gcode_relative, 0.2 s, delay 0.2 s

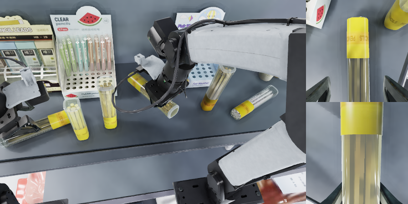R 256 -123 52, 17 14 -98, 55 -83 -3, 37. L 228 203 68, 19 -40 -90, -94 -34 -5, 64. Camera -85 -10 546, 55 -16 -82, -17 -98 8

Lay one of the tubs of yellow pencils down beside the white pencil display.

T1 G91 G1 X13.0 Y15.2 Z-2.2 A0.0 B-0.1 C-7.5 S0.0
T2 G91 G1 X0.0 Y0.0 Z0.0 A0.0 B0.0 C0.0 S63.4
